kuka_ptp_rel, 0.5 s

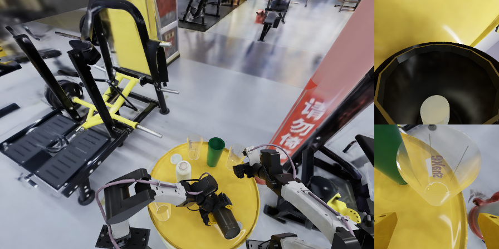R joints 12 72 39 -12 -7 -11, 332 -214 136, 66 28 -70, 43 -90 3, 93. L joints -62 104 49 6 33 -100, 117 -101 66, -21 -74 -63, 50 -64 58, 83. Camera -84 46 844, 68 5 -73, 8 -100 1

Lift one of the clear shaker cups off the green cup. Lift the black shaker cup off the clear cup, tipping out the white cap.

R: PTP_REL {A1 0.11, A2 -0.08, A3 -0.02, A4 -0.05, A5 0.08, A6 0.08}
R: GRIP(94.0)
L: PTP_REL {A1 0.13, A2 0.08, A3 -0.20, A4 0.21, A5 0.19, A6 0.15}
L: GRIP(70.3)
